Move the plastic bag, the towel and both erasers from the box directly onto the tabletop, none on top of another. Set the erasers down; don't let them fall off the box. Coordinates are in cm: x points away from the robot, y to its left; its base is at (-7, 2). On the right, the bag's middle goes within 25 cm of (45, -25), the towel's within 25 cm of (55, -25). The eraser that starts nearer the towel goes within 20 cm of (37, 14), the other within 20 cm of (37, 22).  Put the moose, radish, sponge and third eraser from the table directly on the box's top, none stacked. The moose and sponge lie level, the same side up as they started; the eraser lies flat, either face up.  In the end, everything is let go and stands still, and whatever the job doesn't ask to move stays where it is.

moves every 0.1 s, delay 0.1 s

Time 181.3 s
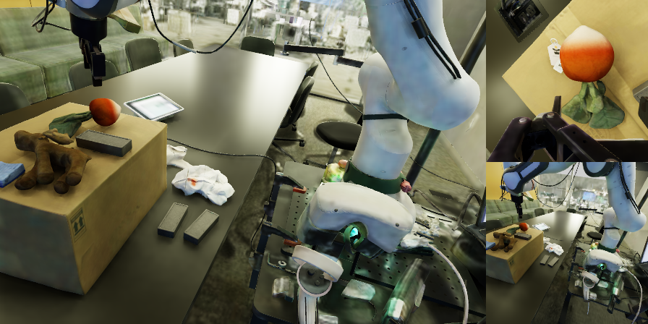C531 R411565441484596523557528423077e532474391

hold
hold
hold
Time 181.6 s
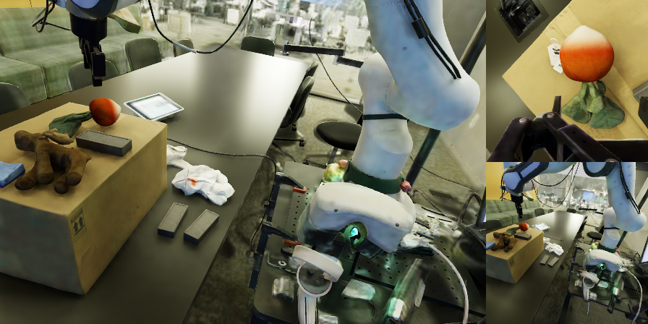C531 R411565441484596523557528423077e532474391

done
